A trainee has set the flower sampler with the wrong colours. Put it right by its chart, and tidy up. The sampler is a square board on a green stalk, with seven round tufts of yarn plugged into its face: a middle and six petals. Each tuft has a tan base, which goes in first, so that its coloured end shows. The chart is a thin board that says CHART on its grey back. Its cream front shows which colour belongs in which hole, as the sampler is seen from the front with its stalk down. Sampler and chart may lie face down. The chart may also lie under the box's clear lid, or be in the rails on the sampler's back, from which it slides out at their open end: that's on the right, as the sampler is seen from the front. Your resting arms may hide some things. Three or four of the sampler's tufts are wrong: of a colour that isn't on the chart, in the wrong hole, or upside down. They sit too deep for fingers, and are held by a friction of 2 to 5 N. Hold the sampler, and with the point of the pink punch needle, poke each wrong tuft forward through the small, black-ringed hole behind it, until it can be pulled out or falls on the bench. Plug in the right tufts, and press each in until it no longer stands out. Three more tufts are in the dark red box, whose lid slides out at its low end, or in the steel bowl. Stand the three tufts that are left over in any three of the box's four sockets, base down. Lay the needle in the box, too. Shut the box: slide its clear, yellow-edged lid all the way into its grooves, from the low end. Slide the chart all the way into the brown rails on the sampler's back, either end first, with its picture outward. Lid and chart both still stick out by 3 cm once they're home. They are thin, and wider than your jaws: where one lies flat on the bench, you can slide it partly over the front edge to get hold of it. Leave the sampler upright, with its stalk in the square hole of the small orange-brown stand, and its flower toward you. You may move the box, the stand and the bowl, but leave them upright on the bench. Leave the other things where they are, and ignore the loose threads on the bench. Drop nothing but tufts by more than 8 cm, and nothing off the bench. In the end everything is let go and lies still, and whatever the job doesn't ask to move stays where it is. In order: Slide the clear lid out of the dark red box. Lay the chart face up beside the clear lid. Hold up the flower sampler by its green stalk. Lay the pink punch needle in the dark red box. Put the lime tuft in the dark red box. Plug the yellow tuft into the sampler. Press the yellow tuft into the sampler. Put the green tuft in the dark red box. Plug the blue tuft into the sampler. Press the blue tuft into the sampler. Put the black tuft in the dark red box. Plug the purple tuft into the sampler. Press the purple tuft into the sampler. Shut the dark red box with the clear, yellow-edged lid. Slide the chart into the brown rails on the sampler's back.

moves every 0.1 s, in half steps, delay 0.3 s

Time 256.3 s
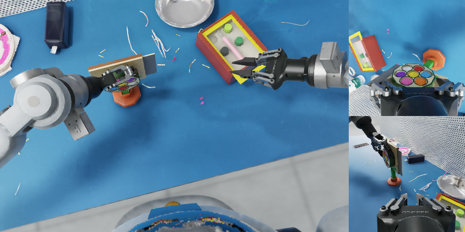C574 R530712341416548525529500596021e638638254 L465720338537581546417551477101e370667243

L501482469
L501480469
L496472464
L488464462
L477446454
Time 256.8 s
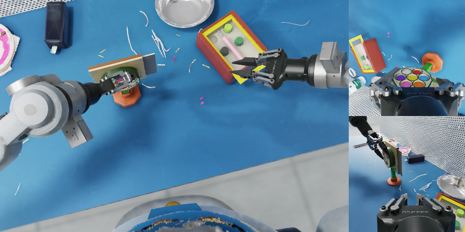C574 R530712341416548525529500596021e638638254 L464718333537581546417551477101e368664240

L469432446
L482454469e480454469
L500486492e499496494
hold
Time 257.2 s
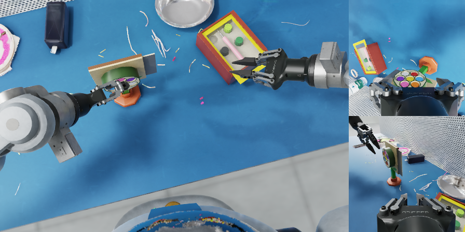C574 R530712341416548525529500596021e638638254 L460709324537581545417551476101e363656234

hold
hold
hold
hold
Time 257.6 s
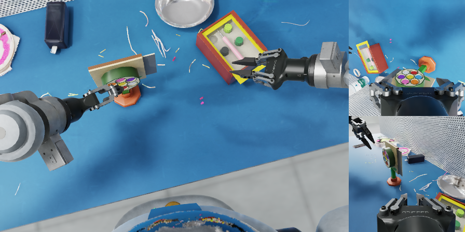C574 R530712341416548525529500596021e638638254 L459706321537581546417551477101e361651230

hold
hold
hold
hold
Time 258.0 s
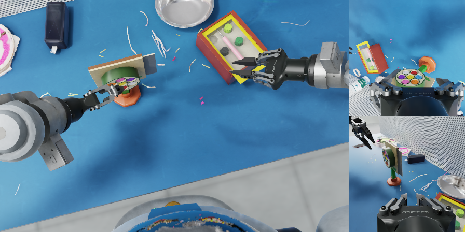C574 R530712341416548525529500596021e638638254 L459706321537581546417551477101e361651230

hold
hold
hold
hold
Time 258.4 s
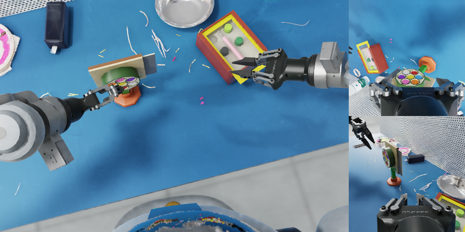C574 R530712341416548525529500596021e638638254 L459705321537581546417551477101e361651230

done
